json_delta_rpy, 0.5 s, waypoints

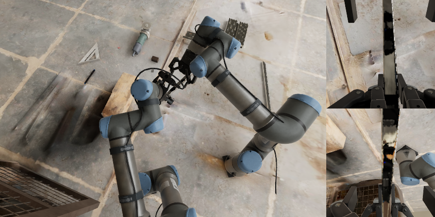R 429 31 466, -41 52 -75, -79 -61 1, 88. L 384 90 433, 29 -37 -88, -79 -62 0, 20. Camera -8 183 1269, 36 -7 -93, -19 -98 0

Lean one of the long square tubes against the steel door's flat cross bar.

{"right": {"position": {"x": 4.6, "y": -4.5, "z": 8.5}, "rotation": {"roll": -0.1, "pitch": -0.1, "yaw": 0.0}}, "left": {"position": {"x": 79.6, "y": 149.0, "z": -26.3}, "rotation": {"roll": 14.7, "pitch": 1.0, "yaw": 6.9}, "grip": 0.00}}
